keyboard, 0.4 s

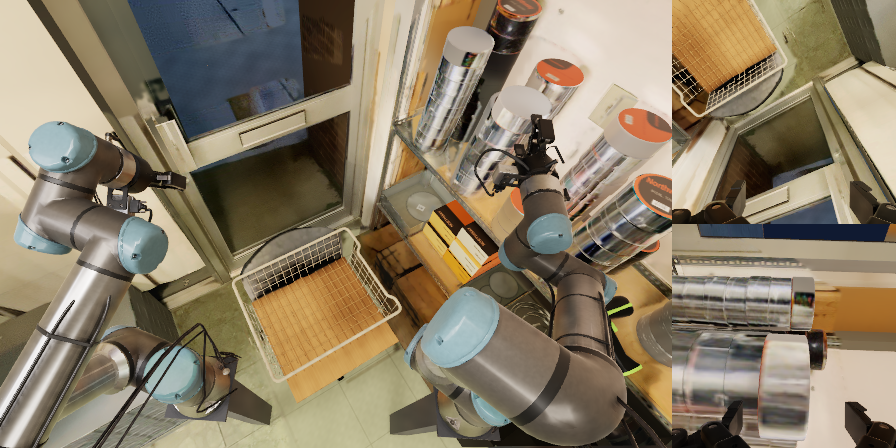R 474 582 642, 15 2 99, -3 -100 2, 87. L -387 652 512, 1 88 47, -100 0 3, 88. Camera 966, 2 84 54, 100 -2 0

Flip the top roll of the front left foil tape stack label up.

-
